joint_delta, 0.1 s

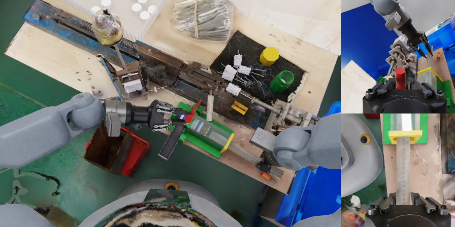R joints -122 -51 32 125 86 -20 12, 236 -296 77, -1 -1 -100, 89 -46 0, 30. L joints 26 -33 41 -107 -3 -25 20, 337 -45 213, 9 -96 -28, -75 12 -65, 25. Camera 116 -6 1044, 27 2 -96, 7 -100 0

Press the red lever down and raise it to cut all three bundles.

R500500500500500500500485 L527516505491597466448499
